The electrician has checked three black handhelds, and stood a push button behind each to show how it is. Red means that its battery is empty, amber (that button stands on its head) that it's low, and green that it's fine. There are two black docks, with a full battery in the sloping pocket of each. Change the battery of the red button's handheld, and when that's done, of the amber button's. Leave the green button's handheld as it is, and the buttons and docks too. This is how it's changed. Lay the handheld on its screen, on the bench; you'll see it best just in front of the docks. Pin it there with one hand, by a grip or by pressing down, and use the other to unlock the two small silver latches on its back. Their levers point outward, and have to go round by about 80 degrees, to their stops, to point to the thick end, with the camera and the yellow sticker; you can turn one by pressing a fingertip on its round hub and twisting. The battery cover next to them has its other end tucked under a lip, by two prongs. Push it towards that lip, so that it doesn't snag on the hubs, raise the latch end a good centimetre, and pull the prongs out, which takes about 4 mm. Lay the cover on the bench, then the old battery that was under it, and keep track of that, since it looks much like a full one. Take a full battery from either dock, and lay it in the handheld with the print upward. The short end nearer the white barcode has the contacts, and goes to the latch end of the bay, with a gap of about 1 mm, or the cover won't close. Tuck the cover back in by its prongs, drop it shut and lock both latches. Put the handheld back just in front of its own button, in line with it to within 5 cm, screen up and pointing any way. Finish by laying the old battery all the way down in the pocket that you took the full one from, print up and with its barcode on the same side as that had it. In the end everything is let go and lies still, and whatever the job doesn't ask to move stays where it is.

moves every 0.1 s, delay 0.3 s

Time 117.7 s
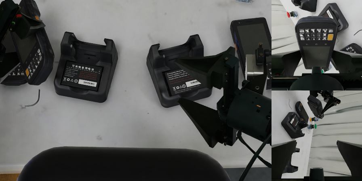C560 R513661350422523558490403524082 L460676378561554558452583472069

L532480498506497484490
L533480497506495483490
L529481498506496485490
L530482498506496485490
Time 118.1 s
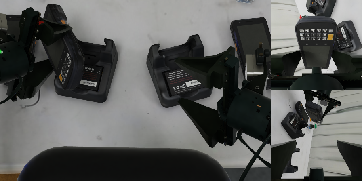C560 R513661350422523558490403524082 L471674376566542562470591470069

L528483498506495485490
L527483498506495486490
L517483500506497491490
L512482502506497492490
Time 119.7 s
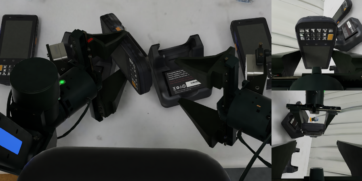C560 R513661350422523558490403524082 L496671371567515572509595472069

L500487502505500499490
L500487502505500499490
L500489502504500499490
L500492501504500499490
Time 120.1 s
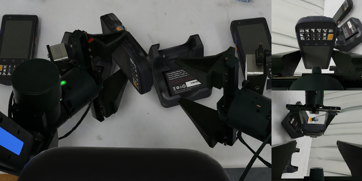C560 R513661350422523558490403524082 L496671371567514573510596473069

L500495501
L500497501
hold
hold
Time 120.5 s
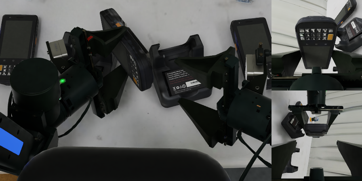C560 R513661350422523558490403524082 L496668371567510574511597477069

R489503509
R480505517
R483506515
R488505513
R488505512
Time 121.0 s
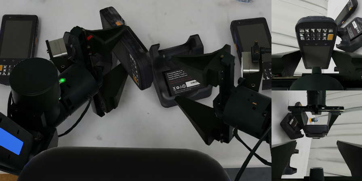C560 R509662352421523557489403523082 L496668372567510574511597477069

R487505512499501501500
R491503508
R494503507
R494503507
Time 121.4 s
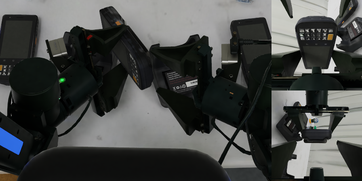C560 R504663356421523557489403524082 L496668372567510574511597477069

R494504506
R495504506
R495504506
R497503505
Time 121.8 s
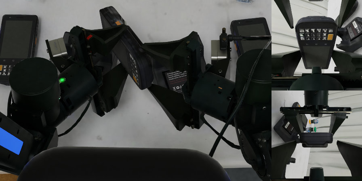C560 R501664359421523557490403524082 L496668372567510574511597477069

R497503504
R497504504
R497503503
R499502502
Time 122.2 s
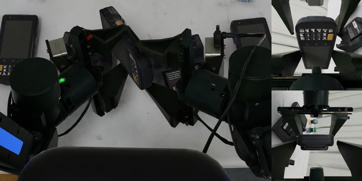C560 R500664360421523557490403524082 L496668372567510574511597477069

R500502502500501501460
R501502501500501501460
R501502501500501500460
R501501501500501500460
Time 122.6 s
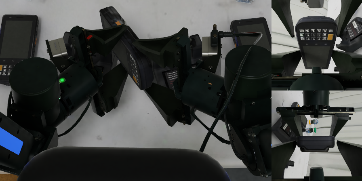C560 R499665360421523557490403524069 L496668372567510574511597477069

R501501501500501500460
R501501501500501500460
hold
hold
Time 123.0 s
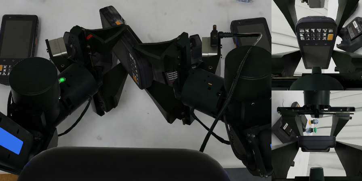C560 R499665361421522557490403524068 L496668372567510574511597477069

hold
hold
L500500499499500500515
L500500499499500500515
L489499488
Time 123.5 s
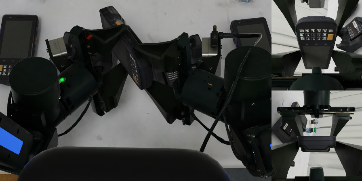C560 R499665360421522557490403524068 L496668372567510574511597477069

R498497499 L478500478499500501489
R498497499 L472500473500500501487
R499497500 L481500484500499501492
R499496500 L479503487497502506485
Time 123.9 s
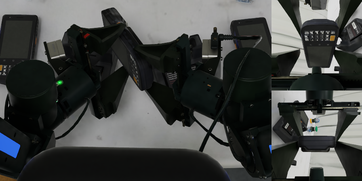C560 R499666361422523558490404525068 L493667367568510573511596476078

R499496499 L473509485493504512486
R502501496507495497490 L466515487490505517479
R507505493513491494490 L468521489487507520486
R510508491517489491490 L471523490486508521479
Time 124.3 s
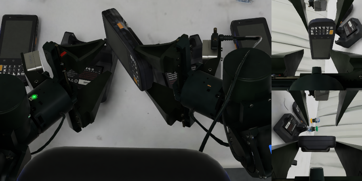C560 R499666361422524558490404526068 L484664362568513572507597476058

R509509489518489490490 L471523490486508521486
R508508489518488490490 L473523489486508521479
R508508489518488490490 L475522488486509521486
R509509489518488490490 L481522488486509521482
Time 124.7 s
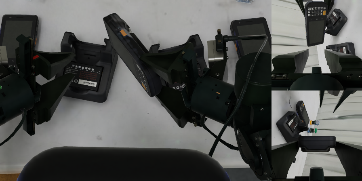C560 R503669358418522553480402508068 L472667360567537564482592465032

R509510488518488490490 L484522487486508521488
R508510488518488490490 L489524487486507521487
R508511488517488490490 L493524487486507521494
R508512487516488490490 L500524488486508521500
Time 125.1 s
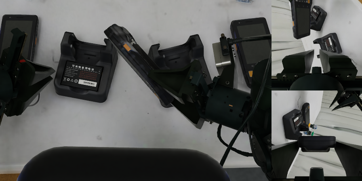C560 R507673355414521546469406484068 L465672358561561551458579456006

R508514487516488490490 L504524488486508522500
R507514488516487490490 L510524487486507522500
R506514488516487491490 L513524486486507521500
R505514489516487491490 L506517488490504514500
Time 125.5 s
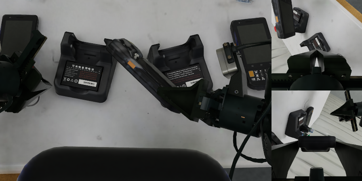C560 R511676352411522540462417460068 L466678357548580536437560451000

R505514489515487491490 L498511490494502508500
R504515490515487491490 L493506493496500504500
R503515490515487491490 L494505495497500503500
R502516490515486491490 L495505494497500503500
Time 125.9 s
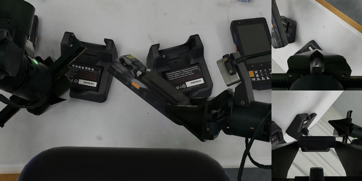C560 R514682350409525533459432439068 L471683355537590525425544451000

R501515490515486492490 L495505494497500503500
R500516490514486493490 L496503496497500502500
R498516490514486493490 L498502497
R497516491514486493490
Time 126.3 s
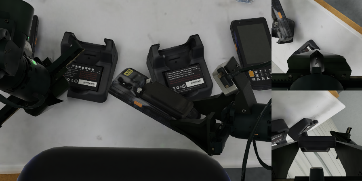C560 R516688349409532527460453421068 L470684354535591524424542450000

R497517492513486493490
R498518493513487492490 L509507498496502507500
R498518493513487492490 L518514497493505514500
R497517493512487493490 L525518494490507518500
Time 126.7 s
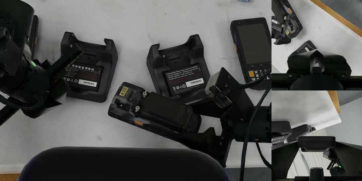C560 R516694349410538521469476408068 L469684354534591522424541449000

R496515492511488494490 L520517493490505517500
R496511491506491497490 L511512494493502512500
R496508491501495501490 L508510494494502510500
R496507492497498503490 L508508496495502510500
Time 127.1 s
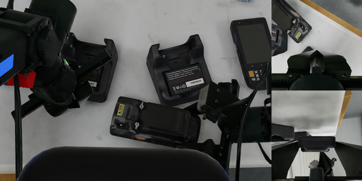C560 R517701350413545517480499402068 L478690353518598510414521454000

R496507492496498503490 L509508496495502509500
R496506492496498504490 L507507496495501507500
R496504492496499504490 L504506497496500506500
R496502493496499504490 L503504497497500505500
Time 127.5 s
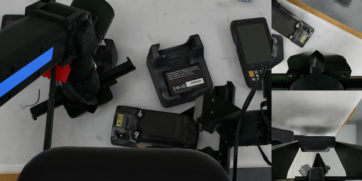C560 R517705349413547517483504401068 L481693352507600504410508457000

R496503492495499504490 L502502497498500503500
R496506491494498504490 L500501498
R496507492495499503490 L499501498
R497506491495499502490 L499501498
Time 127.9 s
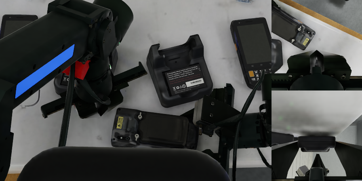C560 R517707349413547517483504402068 L483694352502600501409502458000

R498505491494499502490 L499501498
R498505491494499502490
R498504490494499501490
R499505490494500501490
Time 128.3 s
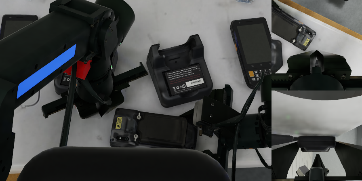C560 R516707350412545516484505401068 L483694352501600500410501457000

R499505490494500501490
R499504491495500501490
R499504493496500500490
R499503495497500500490
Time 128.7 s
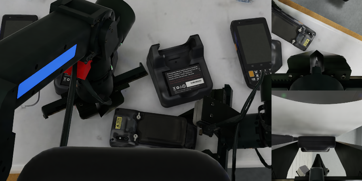C560 R516707349412544516484504401068 L483694352501600500410501457000

R500503497
R500502499
hold
hold
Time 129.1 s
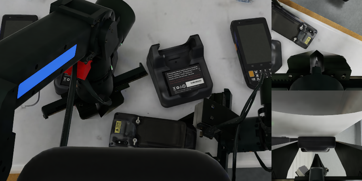C560 R516707348411544514485500401068 L483695352501600500410501457000

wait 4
L515503502
L529506503
L529505502
L529506503501499499500
L531508506
L524508505
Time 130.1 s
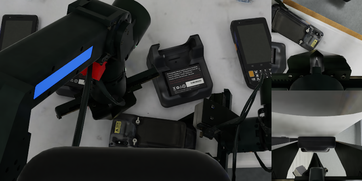C560 R516707348411544514485500401068 L491697352500600500409500458000

L512506501
L502506502
L500507503
L500509503
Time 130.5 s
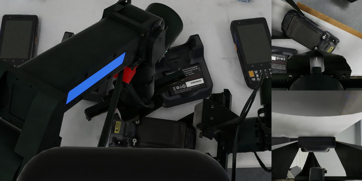C560 R516707348411544514485500401068 L499700353501600500409501458000

L500510502
L500510502
L501507502
L501507502
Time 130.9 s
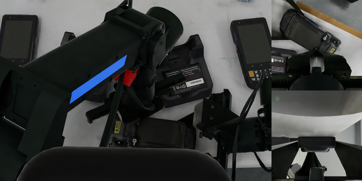C560 R516707348411544514485500401068 L499703354501600500410501457000

L501506502
L501506502
L501506502500477499500
L501506502500454499500
L500506502500440498500
L500506502500437498500
L500506502499437499500
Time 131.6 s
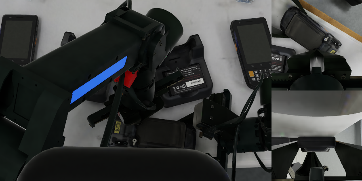C560 R516707348411544514485500401068 L499703354501600500423501436000

L500506502499436499500
L499506502499436499500
L499506502499436499500
L499506501499436499500
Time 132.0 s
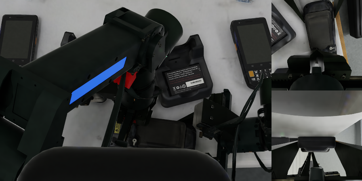C560 R516707348411544514485500401068 L499703354501600501489501401000

L499506501499436499500
L498507499498459499500
L498507497498481500500
L498497496498495500500
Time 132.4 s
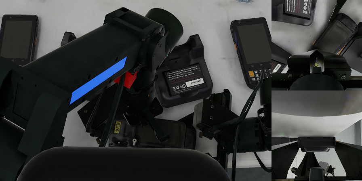C560 R516707348411544514485500401068 L499703355501600503562502422000

L498489496
L496491486
L496494479
L498499475
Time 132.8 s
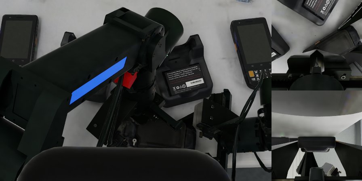C560 R516707348411544514485500401068 L499703355500600502574501433000

L499501475
L500499486
L501498496
L501502500
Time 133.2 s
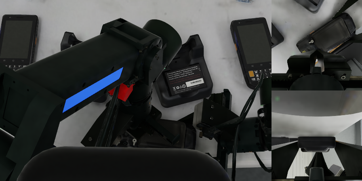C560 R516707348411544514485500401068 L497702346499600501574501433000

L500506499
L500508499
L500510499
L500507499
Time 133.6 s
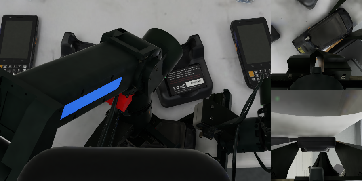C560 R516707348411544514485500401068 L498702345500600502574501433000

L500507499
L499507499
L499506499
L500506499499522500500
L500507498499544501500
L499506498500558501500
L499506499500563501500
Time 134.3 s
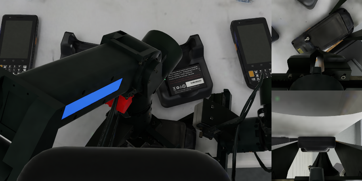C560 R516707348411544514485500401068 L498703345500600502569501428000

L500506499500564501500
L499507499499564501500
L499506499499564501500
L500506499500564501500
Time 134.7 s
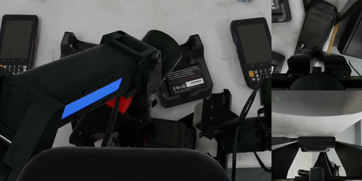C560 R516707348411544514485500401068 L498703345501600502503502400000

L500506499500564501500
L500506499500564501500
L499507498499542501500
L499507498499519501500
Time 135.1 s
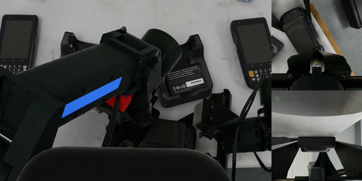C560 R516707348411544514485500401068 L498703345501600502432502427000

L498498497498506501500
L498489497
L499487496497494499514
L502487498498486496507
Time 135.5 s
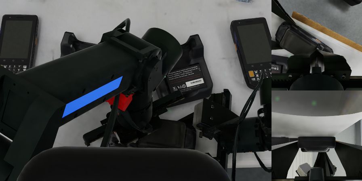C560 R516707348411544514485500401068 L498703345501600502411502455000

L508491501497480494510
L511495503497478494505
L514497503496478494515
L514498503496479494511
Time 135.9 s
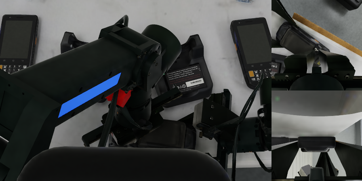C560 R516707348411544514485500401068 L498700344503600499417502444008

L514498503496479494516
L514499503496478494511
L515499504496478494517
L515498504496479494512
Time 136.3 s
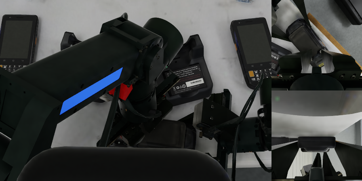C560 R516707348411544514485500401068 L502699345510599497435504424027

L515498504496479494516
L515498504496480494511
L511498503498486495506
L510498502498488496511
